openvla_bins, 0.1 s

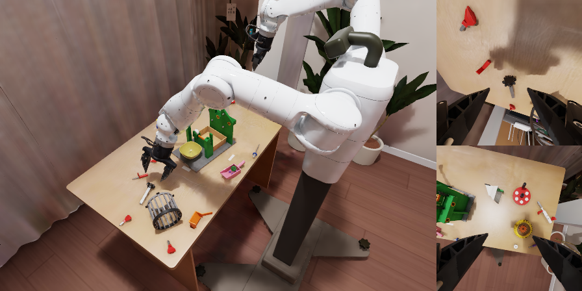R 199 -394 1228, -15 64 75, 43 -64 63, 87. L -262 118 1007, -38 82 43, 87 48 -13, 74. Camera 856, 0 -72 -69

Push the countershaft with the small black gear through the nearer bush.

128 128 128 128 128 128 253 127 130 129 127 127 126 217
